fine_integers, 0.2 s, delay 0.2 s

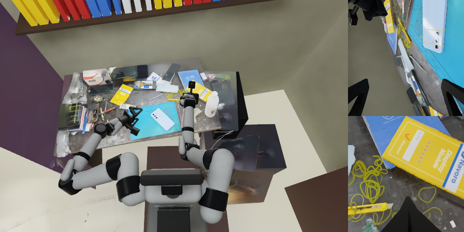R 635 -114 59, 67 -10 -74, -15 -99 0, 0. L 454 206 153, 59 -67 -45, -23 39 -89, 88. Camera -117 -20 1213, 47 2 -88, -1 -100 -2
63545,-11420,5943,28697,-2101,11215,0,45389,20644,15308,-7343,22520,-13461,8846

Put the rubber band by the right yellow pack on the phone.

63292,-11380,5661,28751,-2062,10967,0,45384,20642,15305,-7327,22514,-13485,9000
